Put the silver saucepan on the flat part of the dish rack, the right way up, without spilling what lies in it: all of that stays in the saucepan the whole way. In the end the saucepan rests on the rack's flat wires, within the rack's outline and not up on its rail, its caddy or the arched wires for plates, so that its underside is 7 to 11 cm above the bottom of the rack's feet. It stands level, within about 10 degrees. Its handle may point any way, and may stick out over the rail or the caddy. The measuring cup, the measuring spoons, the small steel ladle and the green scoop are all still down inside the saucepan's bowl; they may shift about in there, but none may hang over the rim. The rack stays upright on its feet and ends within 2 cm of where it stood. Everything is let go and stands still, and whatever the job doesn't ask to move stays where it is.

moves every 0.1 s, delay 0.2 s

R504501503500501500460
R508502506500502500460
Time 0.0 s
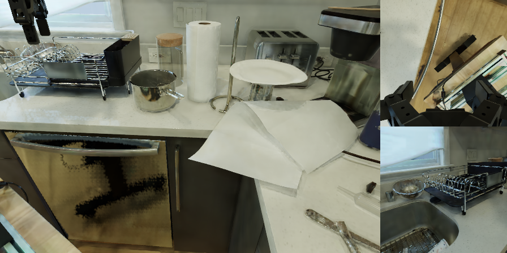C535 R411535383498600497525498403085

R519505514500504500460
R529508521500506500490
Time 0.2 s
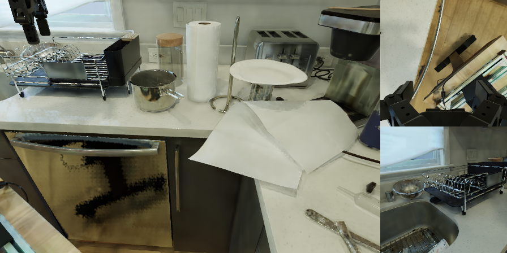C535 R412535383498600497525498403085

R545512533501508499466
R557516542501510499481
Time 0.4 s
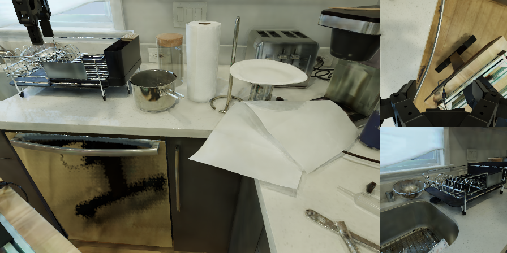C535 R414536384498600497523498403069

R568521549501512499500
R574524554501513499500
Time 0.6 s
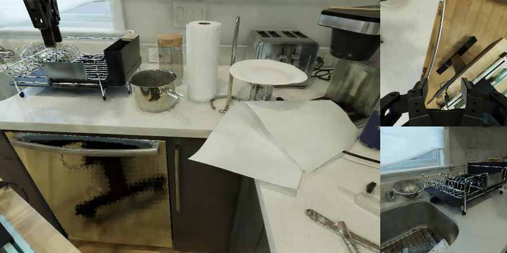C535 R418537387498600497520498402045

R578529557501514499500
R579532558501515499500
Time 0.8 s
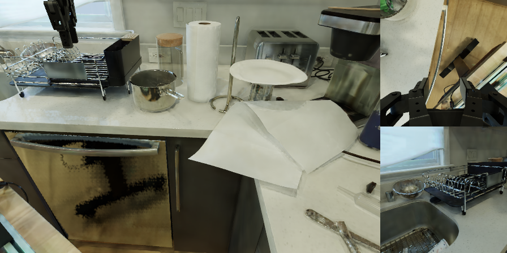C535 R426539393498600498515498401043

R577536557501515499500
R575539556501514499500
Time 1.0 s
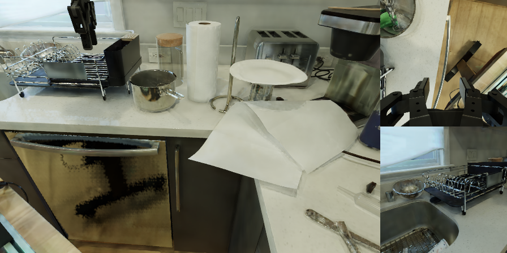C535 R436542400499600498510498400042

R566539549501513499500
R558538543501511499500
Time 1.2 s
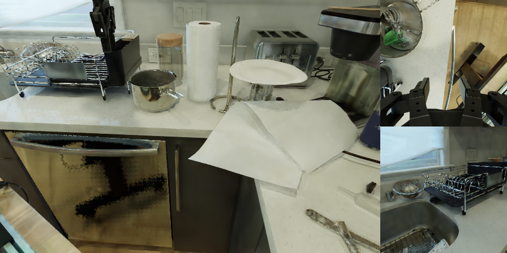C535 R445546406499600499503499400042

R543532533501509500500
R531526524501507500500
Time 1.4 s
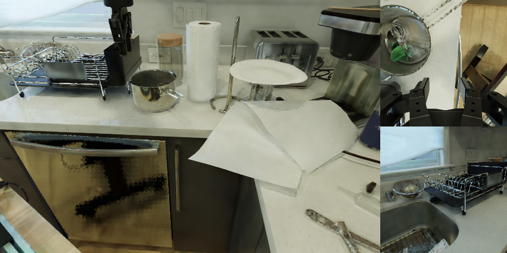C535 R454550413500600499497499400042

R519518515501504500500
R510511509
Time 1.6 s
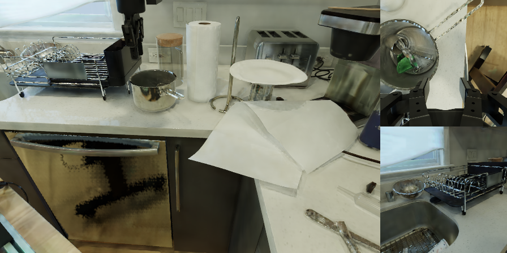C535 R460554417500600500493500400042

R505507505
R502504503
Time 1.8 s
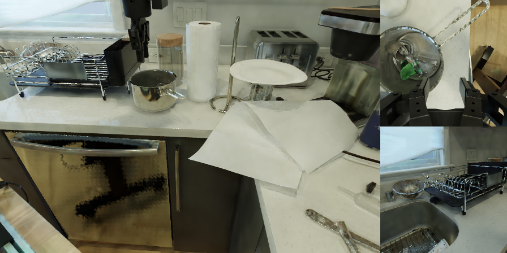C535 R463556419500600500491500400042

R501503502
R500502501
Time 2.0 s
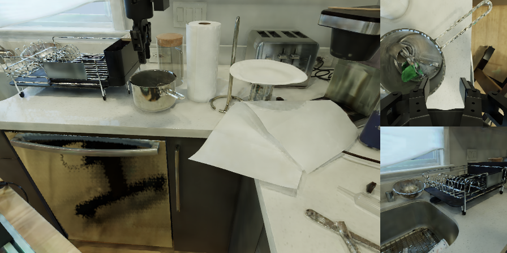C535 R464557420500600500491500400042

hold
hold
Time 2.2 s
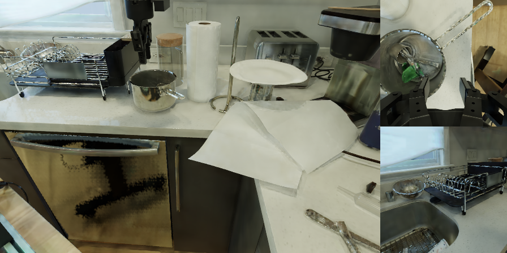C535 R464557420500600500491500400042

hold
hold
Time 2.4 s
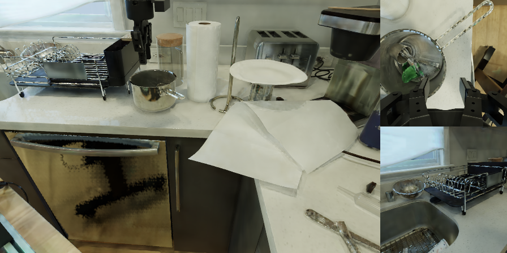C535 R464558420500600500491500400042

hold
R499504500
R499507500
R498519500
R497529499
R496544499
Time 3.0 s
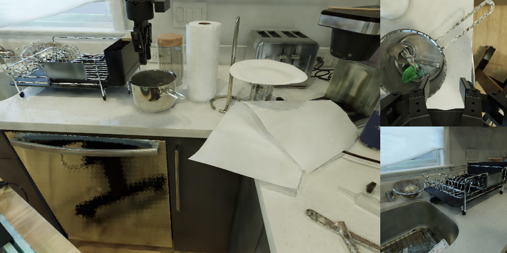C535 R464558420500600501491501400042

R496555499
R496563499
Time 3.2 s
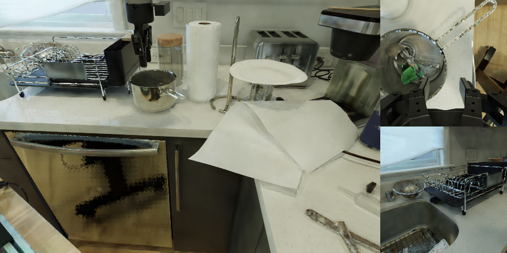C535 R464561420500600501491501400042

R497568499
R497565498
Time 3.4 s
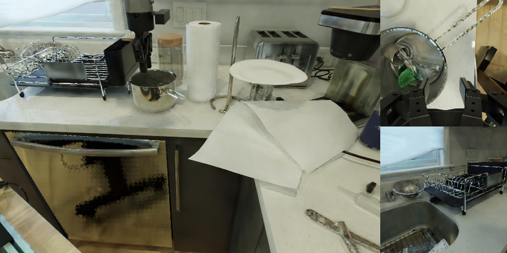C535 R464567420501600501491501400042

R498560498
R498548498
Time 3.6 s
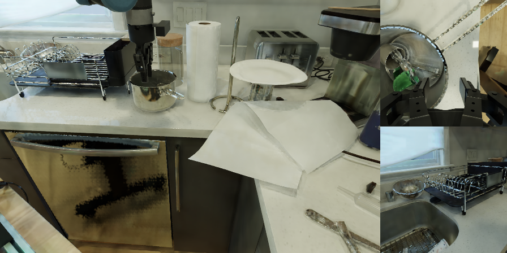C535 R463575420501600501491501400042

R498537498
R498524498
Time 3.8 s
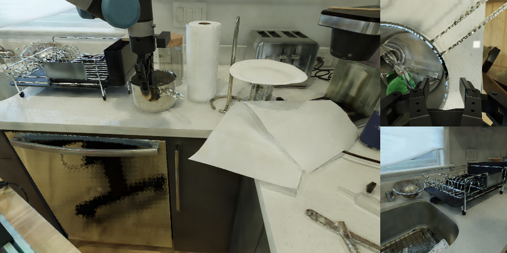C535 R463582420501600501491501400042

R498515498
R498509498
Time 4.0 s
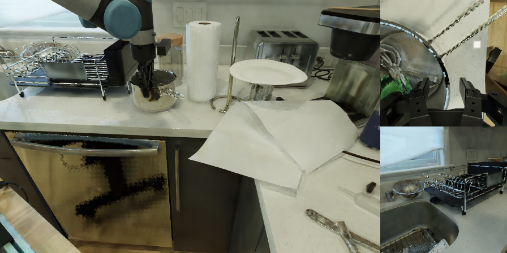C535 R463587420501600501491501400042

R498505498
R498503498
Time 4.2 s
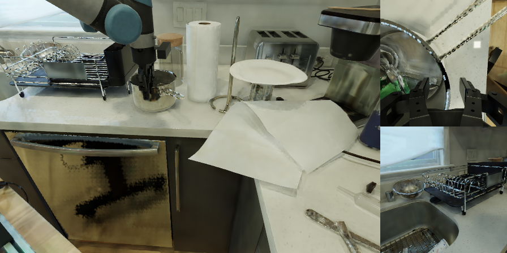C535 R463589420501600501491501400042

R499501499
hold
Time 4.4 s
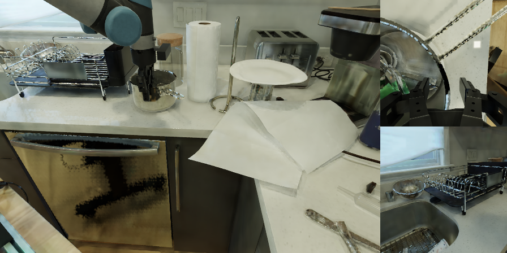C535 R463590420500600501491501400042

hold
R500500500500501500460
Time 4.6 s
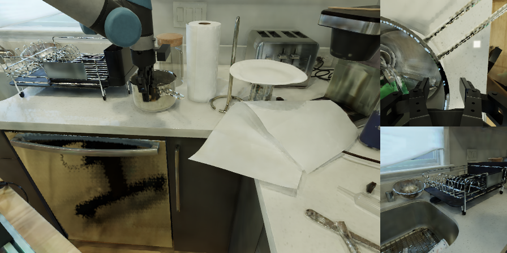C535 R463590420500600500491500400042

R500500500500501500460
R500500500500500500460
